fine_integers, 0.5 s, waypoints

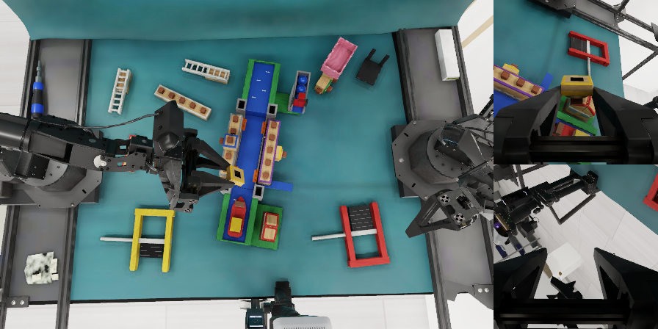R -167 -284 261, -43 68 -60, 6 -64 -77, 49. L -65 44 234, -10 -90 -42, -91 -9 40, 30. Camera -164 7 800, 21 0 -98, -2 -100 0
-16657,-28420,26086,-22325,-3010,4720,4856,-6458,4390,23369,16927,-11793,6315,3019

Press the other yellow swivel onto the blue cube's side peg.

-16666,-28404,26123,-22349,-2992,4683,4880,602,7245,17369,20067,-17464,5153,1530
